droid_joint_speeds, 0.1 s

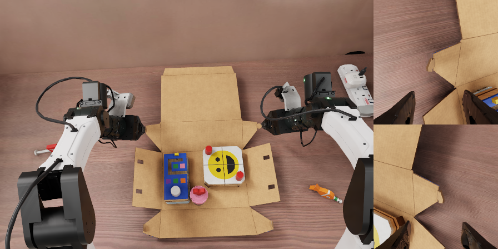R joints -3 110 80 -38 -26 -10, 441 -200 107, 36 40 -84, 24 -91 -33, 42. L joints 1 112 81 -39 25 7, 443 197 101, 33 -41 -85, -22 -91 35, 44. Camera 10 55 898, 49 -1 -87, -4 -100 -1

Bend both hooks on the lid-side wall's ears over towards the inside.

[0.02, 0.08, 0.06, -0.03, 0.01, 0.02, 0.55, 0.00, 0.07, 0.01, 0.02, 0.01, 0.00, 0.55]
